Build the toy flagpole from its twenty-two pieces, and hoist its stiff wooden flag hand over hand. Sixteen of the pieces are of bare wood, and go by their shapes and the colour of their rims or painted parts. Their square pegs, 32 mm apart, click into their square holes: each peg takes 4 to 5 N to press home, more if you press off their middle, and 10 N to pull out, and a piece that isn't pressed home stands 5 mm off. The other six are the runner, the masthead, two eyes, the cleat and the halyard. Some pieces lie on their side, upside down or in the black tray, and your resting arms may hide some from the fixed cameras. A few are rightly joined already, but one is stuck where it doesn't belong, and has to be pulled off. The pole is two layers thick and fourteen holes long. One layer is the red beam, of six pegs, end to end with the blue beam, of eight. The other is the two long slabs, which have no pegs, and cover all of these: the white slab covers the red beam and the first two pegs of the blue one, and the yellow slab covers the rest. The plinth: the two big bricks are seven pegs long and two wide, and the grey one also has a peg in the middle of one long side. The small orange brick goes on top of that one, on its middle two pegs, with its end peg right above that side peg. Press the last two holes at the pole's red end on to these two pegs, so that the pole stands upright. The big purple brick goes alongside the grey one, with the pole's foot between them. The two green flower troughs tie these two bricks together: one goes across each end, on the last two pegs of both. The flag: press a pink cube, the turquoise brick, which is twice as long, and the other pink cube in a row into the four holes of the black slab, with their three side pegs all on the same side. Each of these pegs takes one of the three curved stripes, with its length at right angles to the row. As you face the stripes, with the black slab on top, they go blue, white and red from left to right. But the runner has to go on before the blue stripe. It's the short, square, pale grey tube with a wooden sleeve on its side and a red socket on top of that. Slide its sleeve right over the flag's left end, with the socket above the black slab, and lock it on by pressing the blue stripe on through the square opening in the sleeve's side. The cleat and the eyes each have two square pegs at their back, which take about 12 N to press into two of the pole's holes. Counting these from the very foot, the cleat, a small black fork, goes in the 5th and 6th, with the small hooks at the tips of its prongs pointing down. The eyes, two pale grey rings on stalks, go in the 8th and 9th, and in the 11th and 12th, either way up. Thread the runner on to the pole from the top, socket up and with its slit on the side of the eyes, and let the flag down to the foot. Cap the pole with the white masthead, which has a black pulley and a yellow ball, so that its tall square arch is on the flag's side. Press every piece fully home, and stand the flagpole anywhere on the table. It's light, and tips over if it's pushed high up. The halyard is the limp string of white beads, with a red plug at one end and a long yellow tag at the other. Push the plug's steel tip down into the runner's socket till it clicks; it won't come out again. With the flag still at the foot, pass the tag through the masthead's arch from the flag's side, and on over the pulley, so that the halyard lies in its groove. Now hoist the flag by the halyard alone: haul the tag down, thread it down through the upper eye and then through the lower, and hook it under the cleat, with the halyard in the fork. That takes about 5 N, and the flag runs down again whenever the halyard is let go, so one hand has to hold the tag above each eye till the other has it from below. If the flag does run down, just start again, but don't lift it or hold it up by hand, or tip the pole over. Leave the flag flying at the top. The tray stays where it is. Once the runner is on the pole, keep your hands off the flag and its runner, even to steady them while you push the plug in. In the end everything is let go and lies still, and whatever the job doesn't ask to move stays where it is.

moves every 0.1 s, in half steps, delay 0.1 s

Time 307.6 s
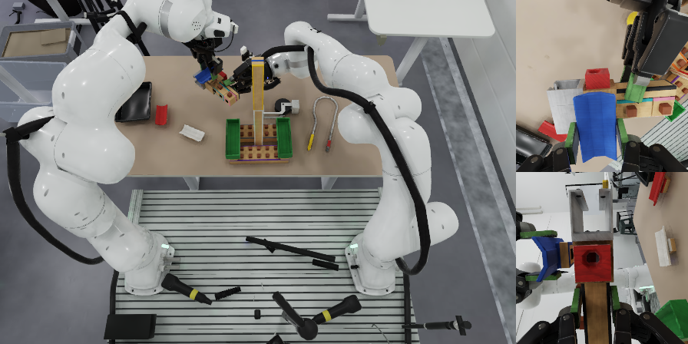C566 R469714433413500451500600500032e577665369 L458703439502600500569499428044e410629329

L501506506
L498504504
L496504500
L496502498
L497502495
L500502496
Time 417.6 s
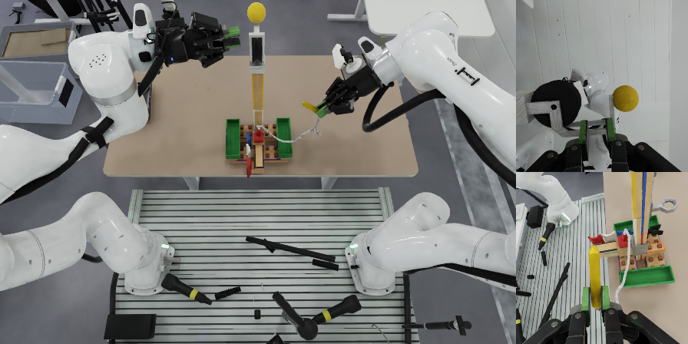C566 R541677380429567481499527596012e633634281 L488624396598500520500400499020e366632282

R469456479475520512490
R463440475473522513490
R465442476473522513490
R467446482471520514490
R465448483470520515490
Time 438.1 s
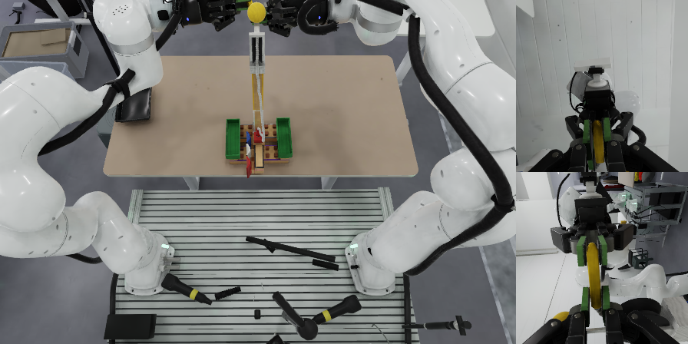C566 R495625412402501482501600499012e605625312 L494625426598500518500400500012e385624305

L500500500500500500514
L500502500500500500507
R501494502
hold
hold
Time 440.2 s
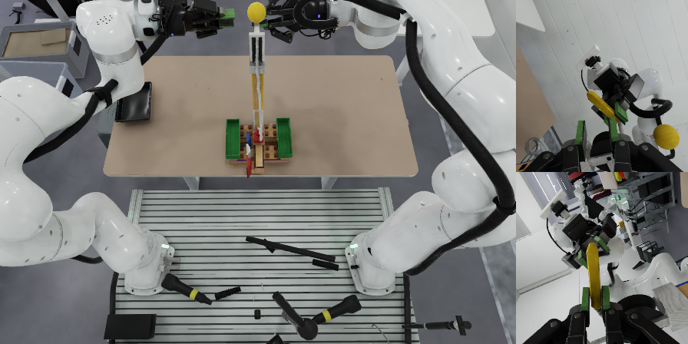C566 R496631415401507488511593464012e605625311 L484635422598509515514407465026e379625301

R501522506467512491490 L504536495531506514500
R502524503465510492490 L506538494531508514500
R502524499465510492490 L505536493531508514500
R502524499466510494490 L506536494531508514500
R501524495465510495490 L506538494531508514500
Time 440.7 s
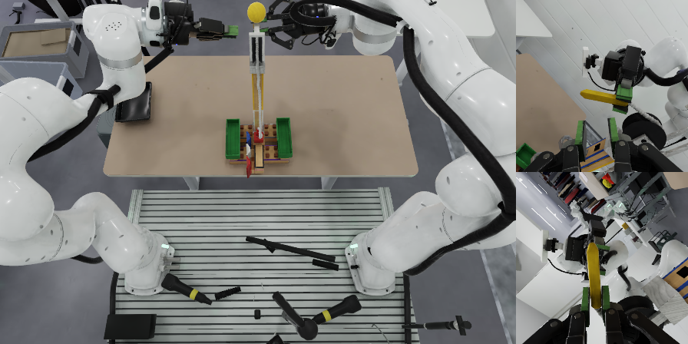C566 R496637417401511495512575435012e606625310 L485644421598517512521424438026e380625301

R501524495465510495490 L504536495531510514500
R502526496465510495490 L504536495531512514500
R500526493465510495490 L506536494530512512500
R503526494465510495490 L508538493532512511500
R502526492465510495490 L506542494532512511500e513498502
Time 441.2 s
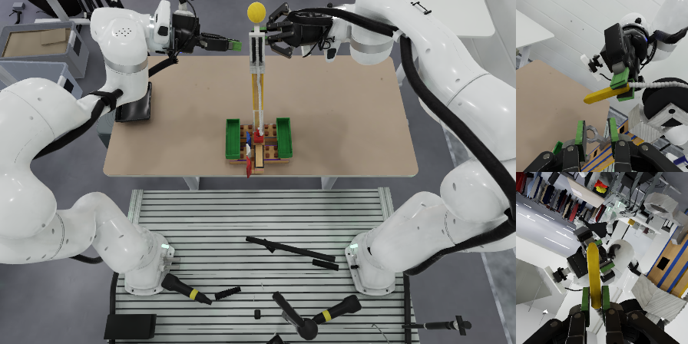C566 R496643417401515499508547412012e608625307 L487653419596525508521449416026e381625302

R501526490466508497490 L506542494531514510500e515498503
R500528488464508498490 L508544493530516508500
R502528487464506498490 L509546492530516508500
R502524487468506500490 L508546491529514506500
R500520488472506500490 L509540492525512504500
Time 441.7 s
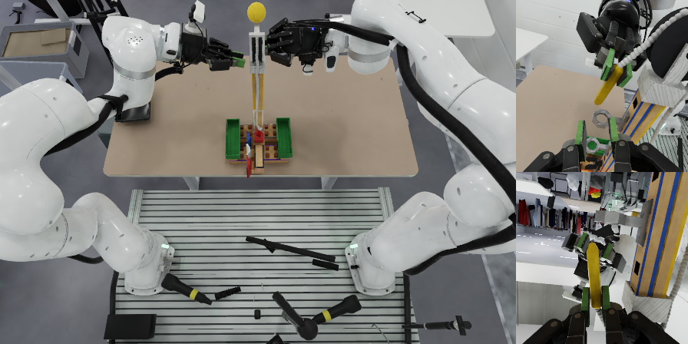C566 R497651415401517500503515401012e608625306 L489665417595531503511478403026e384625304

R501516490478506501490 L509532495519510501500
R500506493488502500490 L508526498514508501500
L505520497512506500500
L502516496509504499500
L504514495509504499500
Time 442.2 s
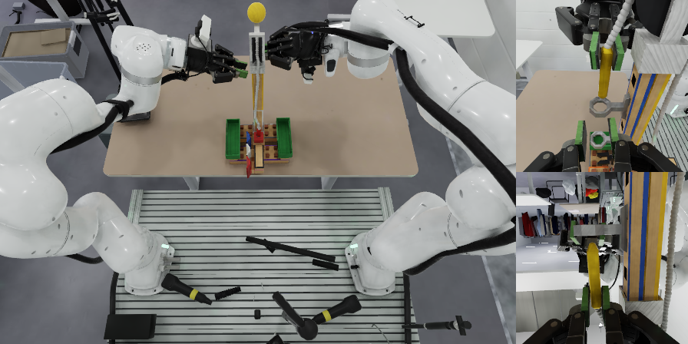C566 R497653413401517500501502400012e609625305 L491672415595532501503493400026e385624306

L505514497507504500500
L504512500507504500500
L504514500507504500500
L503510498
L502504499
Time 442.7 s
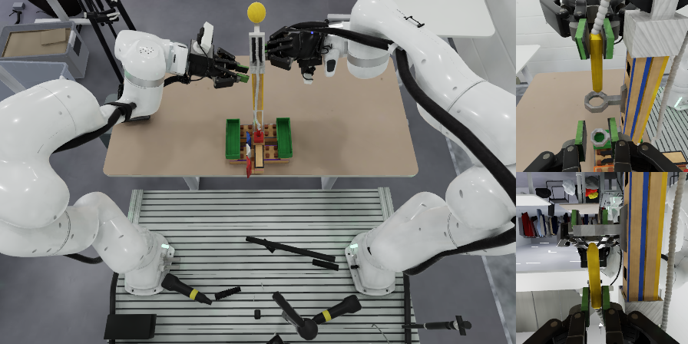C566 R497653413401517500501502400012e609625305 L491676414595532499499500400026e386624306

hold
hold
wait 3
R498510504502500508490
R496518505503500517490
R497530506501500513490
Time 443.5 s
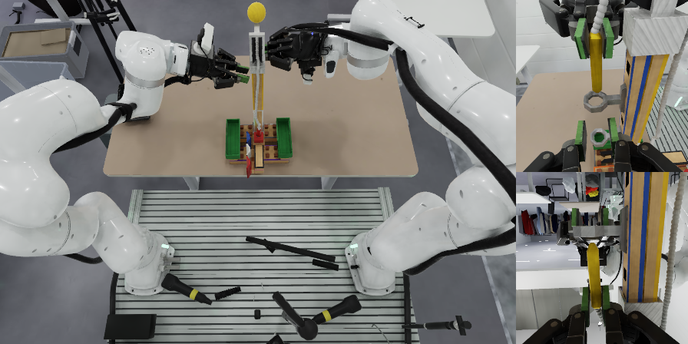C566 R497654413401514500501503400012e609625305 L492676414595532499499500400026e386624307

R499532505
R499532505
R499536503497500499490
R499536505
R499522505
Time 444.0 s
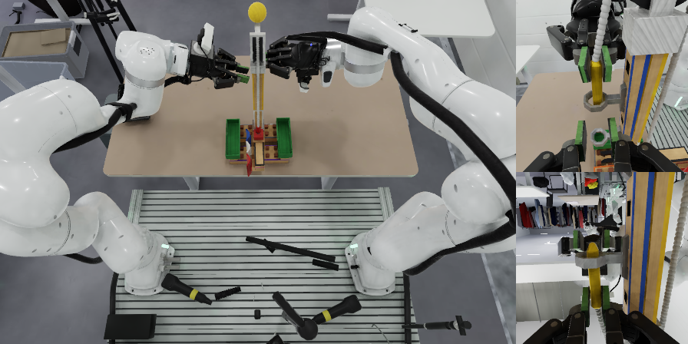C566 R496661413401510499501502400012e608625307 L492676414595532499499500400026e386624307

R500516504
R499518503
R499524503
R499524505498500501490
R499524505
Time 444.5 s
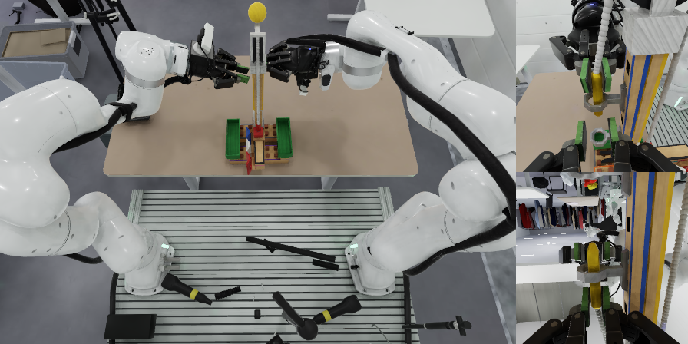C566 R496664413401510499501501400012e607625308 L492676414595532499499500400026e386624307

R500520504
R499514503
R499506503
R499506503
R499506503
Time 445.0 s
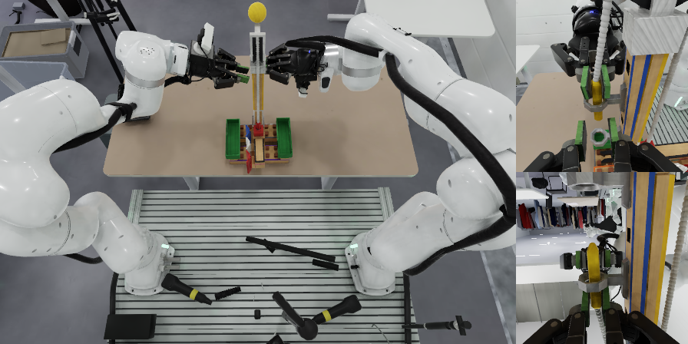C566 R496666414400510499501501400012e606625309 L492676414595532499499500400026e386624307

R499506503
R499506503
R499506503
R499504503
hold
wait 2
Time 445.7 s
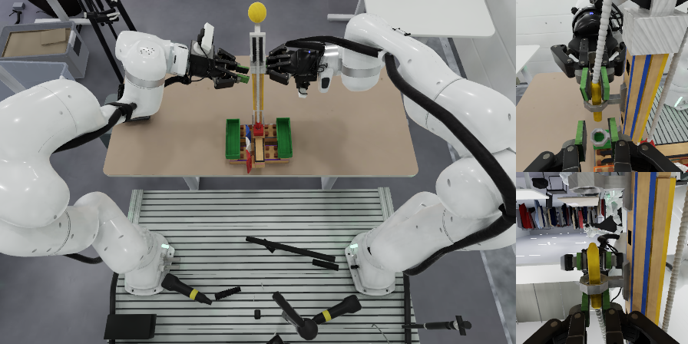C566 R496667414400510499501501400012e606625309 L492676414595532499499500400026e386624307

hold
L513506499502500499500
L525510499
L524510502
L518506503
L515502503
L519506501
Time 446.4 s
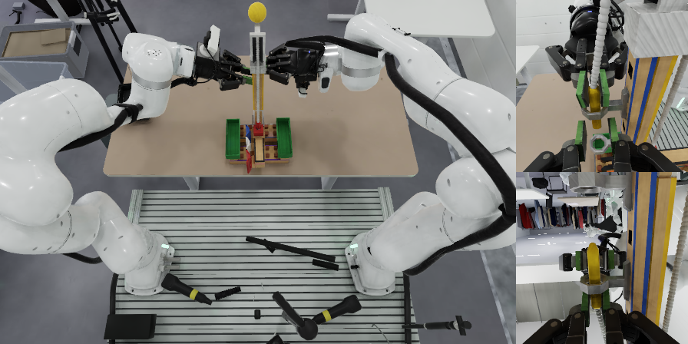C566 R496667414400510499501501400012e606625309 L496677414595532499499501400026e388624308

L514506504
L512504505
L511504503
L517506502
L515506503
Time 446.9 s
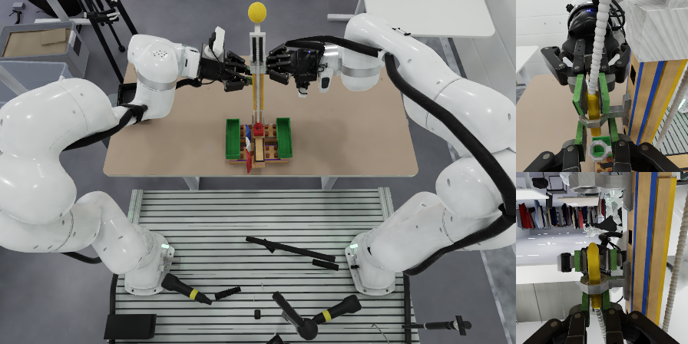C566 R496667414400510499501501400012e606625309 L499679414595532499499501400026e389624309

L509502504
L502502503
L502500503501500497474
L501502502501500497474
L501502502502502499476
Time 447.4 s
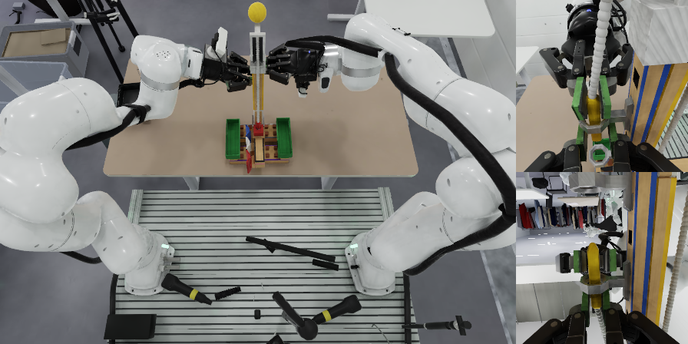C566 R496667414400510499501501400012e606625309 L500679414595532500499501400019e390624310

L501502502500502500485
L501502502500502500488
L500502500500500500488
L500502500500500500488
hold
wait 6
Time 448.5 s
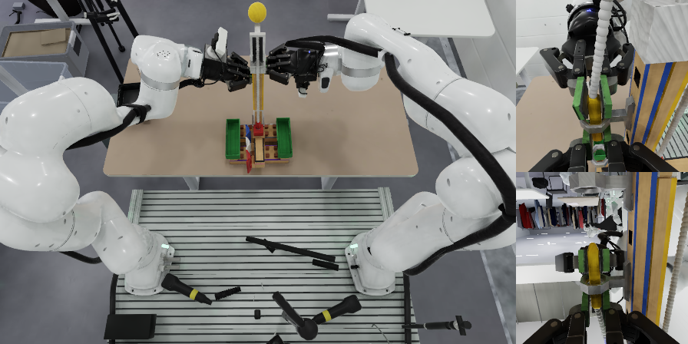C566 R496667414400510499501501400012e606625309 L500679414595532499499501400012e390624310

hold
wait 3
R500500500499500498514
R500500500499500498514
R500500500500500500514
R500496500501500502506
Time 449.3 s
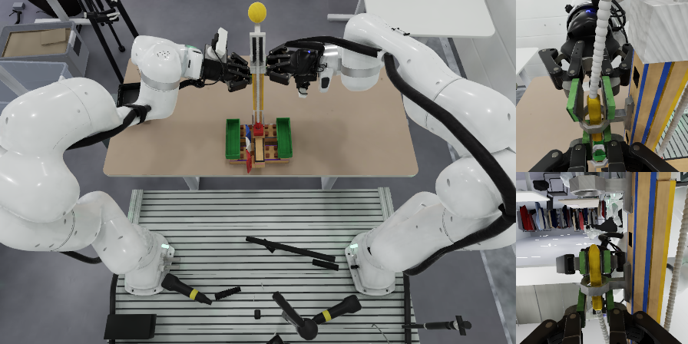C566 R496668414401511499501500400024e606625309 L500679414595531499499501400012e390624310

hold
hold
hold
hold
hold
hold
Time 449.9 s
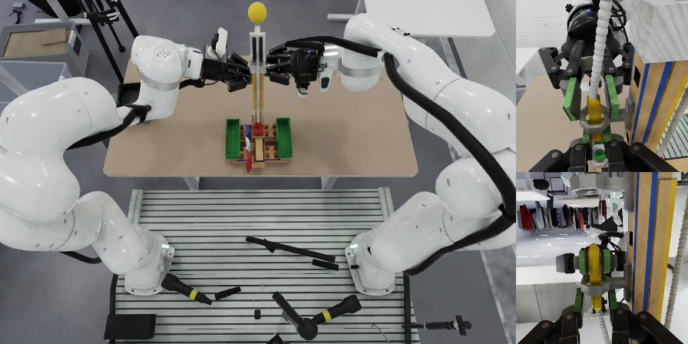C566 R496667414401510500501501400026e606625309 L500679414595531499499501400012e390624310

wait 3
R530498499
R560496500
R577494497
R541524495497498495500 L500514500
R502550496496498489500 L500526500
R487558501497498488500 L500532500
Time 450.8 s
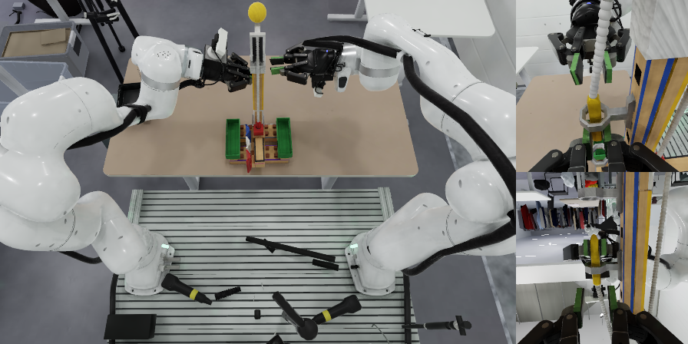C566 R508669414401512499501500400026e610625306 L500681414595532499499501400012e391624310

R495538503499500491500 L502524499
R501522502499500494500 L502512499
R500514500 L500514500500498500490
R500506500 L500518500
L501520497
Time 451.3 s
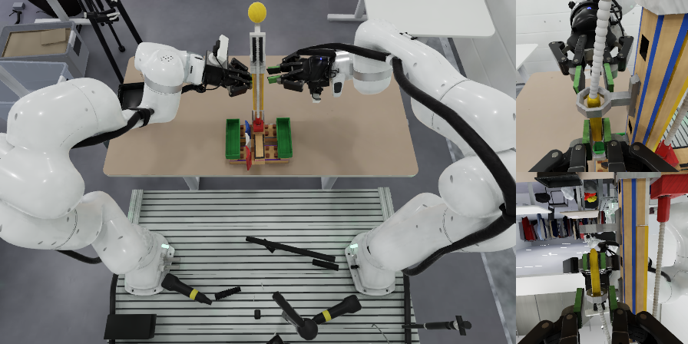C566 R507677414401517499501499400026e608625308 L500686414595532500500501400012e392624312

L502516499
L500514500
L500514500
L502516499
L502508499
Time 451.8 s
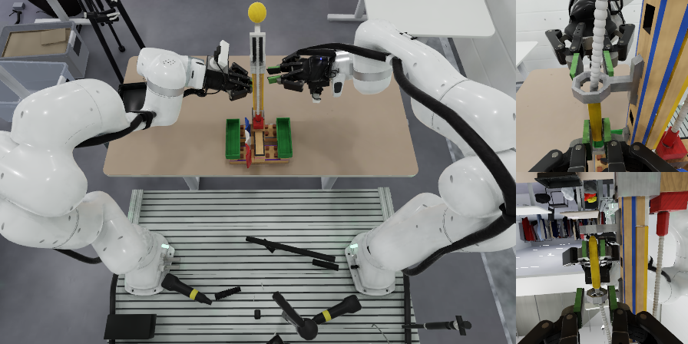C566 R507677414401517499501499400026e608625308 L500690414595532500500501400012e393624312

hold
hold
hold
hold
R484504500503500501500
R469508499
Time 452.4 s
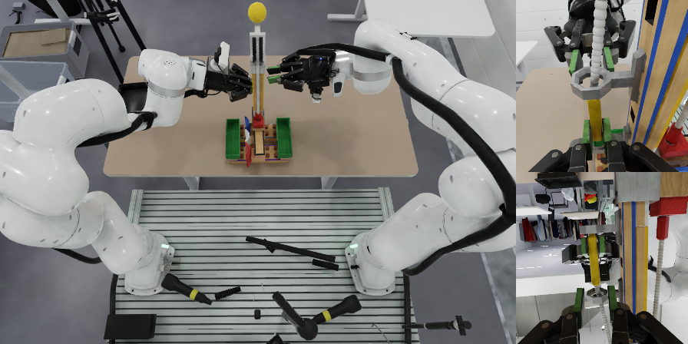C566 R506677414402517499501499400026e608625309 L500691414595532500500501400012e394624313

R471508503
R478508506
R484502505
R479504500
R483504503
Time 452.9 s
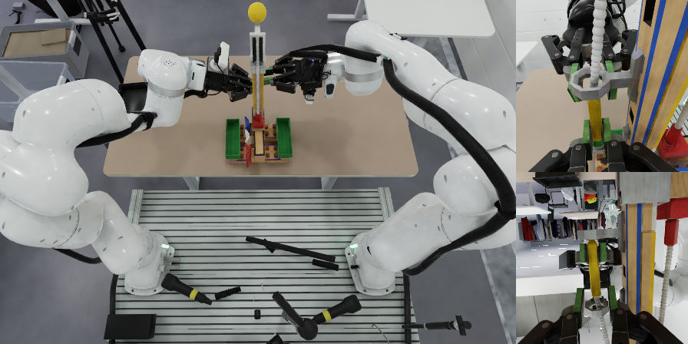C566 R501678414402517498501499400026e605625310 L500691414595532500500501400012e393624313

R486502504
R486502504
R483504503
R483504503
R488502503
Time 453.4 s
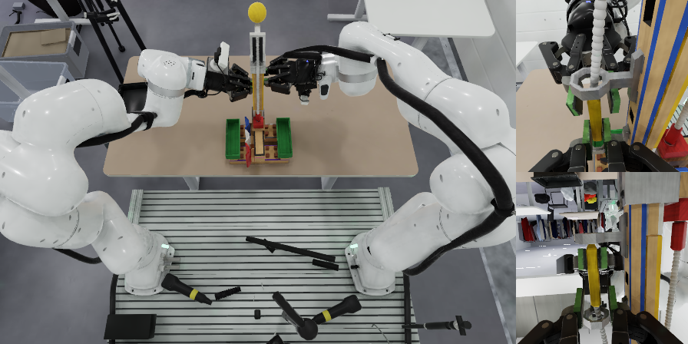C566 R497679414402518498501499400026e604625311 L500691414595532500500501400012e393624313

R494502501
R498502504
R499502503503500501474
R499500503503500501474
R499500503500500500477
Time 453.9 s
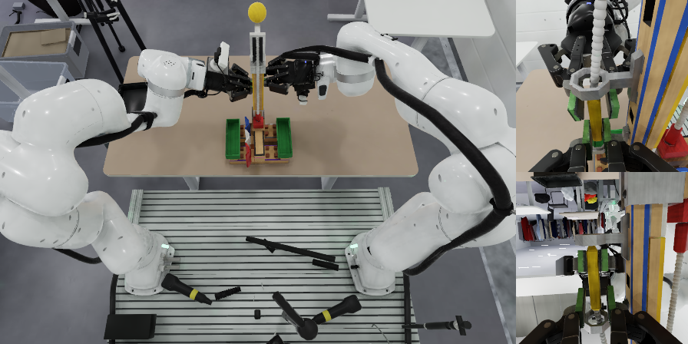C566 R496679414402518499501500400018e603625312 L500691414595532500500501400012e393624313

R499500503500500500487
R498500501500500500488
R498500501500500500488
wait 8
L500502500498500501514
L500502500498500501514
L500502500498500501514
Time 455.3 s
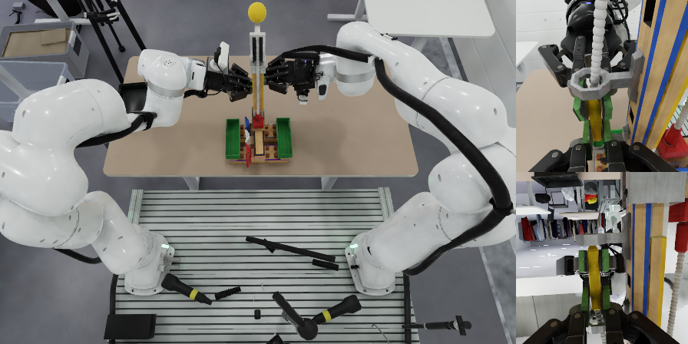C566 R496679414402518499501501400013e603625312 L500691414595532500500501400016e393624313

R501504502 L501496502500500500507
R503506501 L501494502
R503504501 L501496502
R502504499
hold
L501496502
L501496502
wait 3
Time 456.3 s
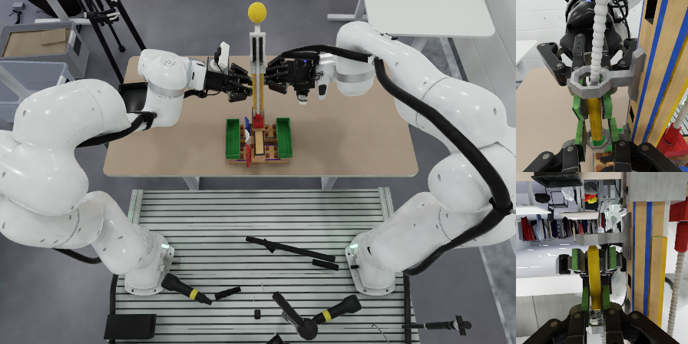C566 R496679414402518499501500400013e603625312 L500691414595532500500500400026e393624313

L472490500
L442484499
L428478496
L463506492
L500534496
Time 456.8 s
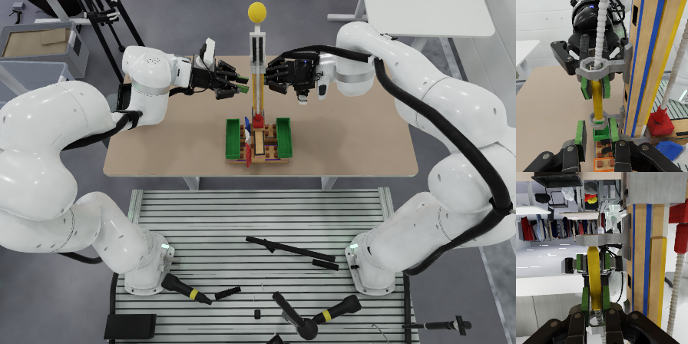C566 R496679414402518499501501400013e603625312 L490688414595532500500500400026e389624310

L512542500
L505526504
L500514500
L502516499
L503516501
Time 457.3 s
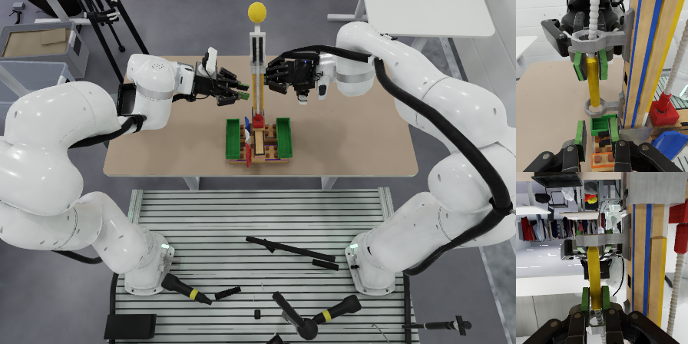C566 R496679414402518499501501400013e603625312 L491697414594533500500500400026e391624312

L501514502
L500512500
L502512499
L503508501
hold
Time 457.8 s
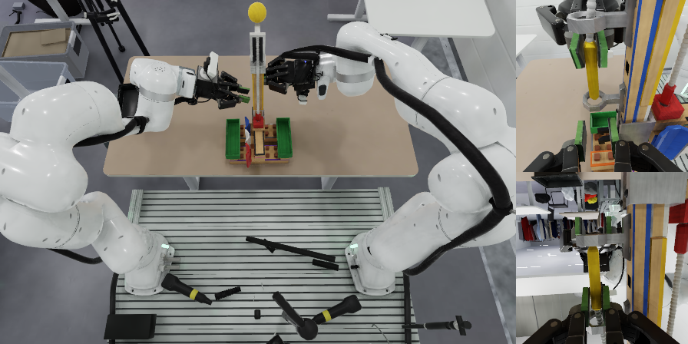C566 R496679414402518499501501400013e603625312 L491700414594533500500500400026e392624313

hold
hold
hold
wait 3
R501510502498500501490
R501522502
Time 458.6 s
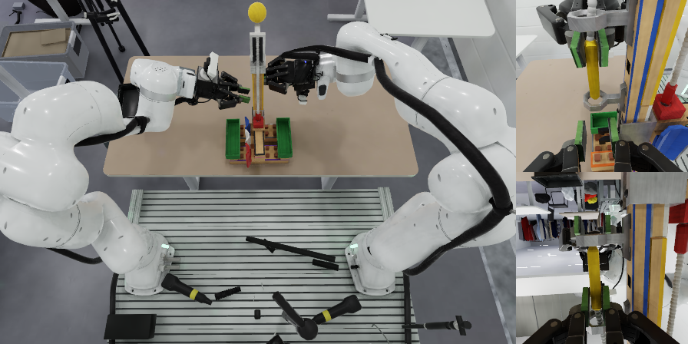C566 R496680414402518499501500400013e603625312 L492700414595532500500500400026e393624314

R501534502
R499534503
R498528501
R499514503
R501512502
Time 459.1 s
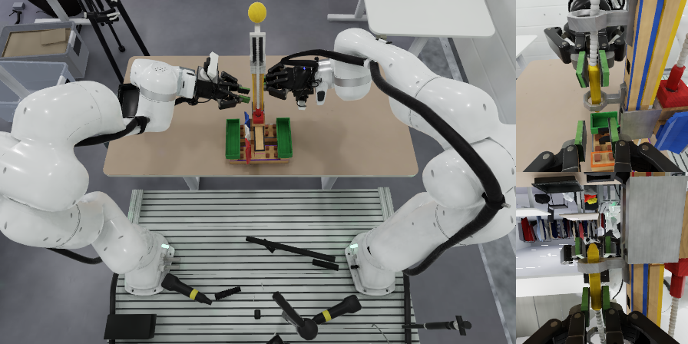C566 R496686414402517499501500400013e601625314 L492700414595532500500500400026e393624314

R501512502
R500518500
R498518501
R499516503
R499514503
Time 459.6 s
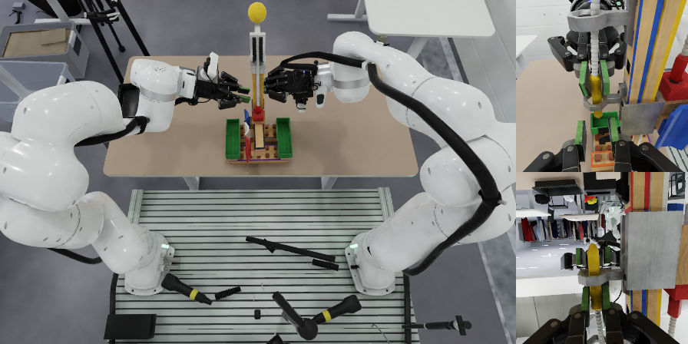C566 R496690414401517499501500400013e601625315 L492700414595532500500500400026e393624314

R499510503
R498504501
hold
hold
hold
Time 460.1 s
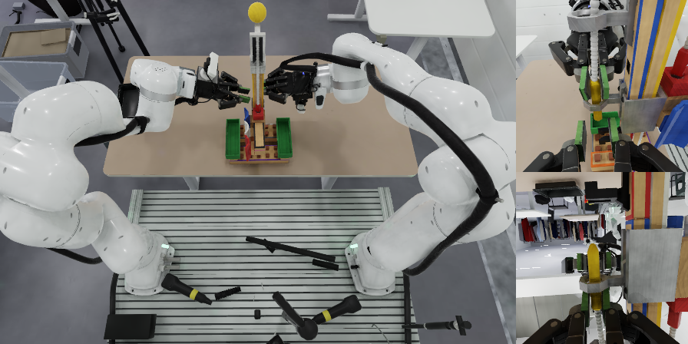C566 R496691414401517499501500400013e600625316 L492700414595532500500500400026e393624314

L513502499499498498500
L524504498
L522506499
L517504502
L514502504
L517506502
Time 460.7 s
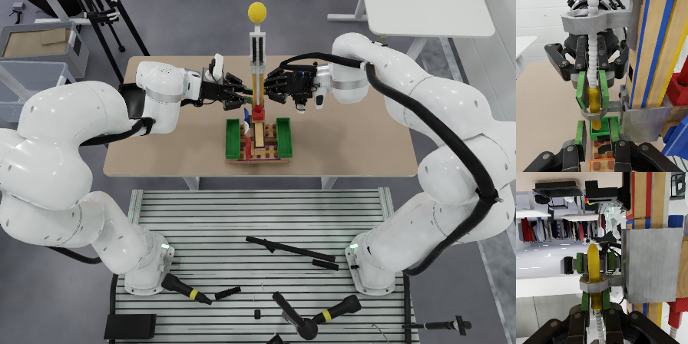C566 R496691414401517499501500400012e600625316 L496701414595531500501500400026e394624315

L511504503
L508502502
L510502501
L514504501
L514504501
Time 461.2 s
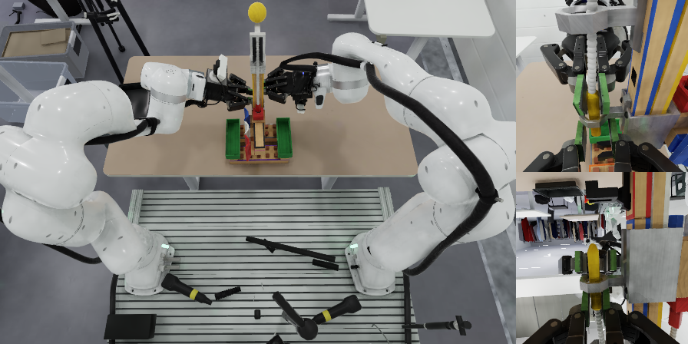C566 R496691414401517499501500400012e600625316 L499702414595531500500500400026e396625316

L508502502
hold
L499500503499500498474
L498500501499500498474
L498500501500500500476
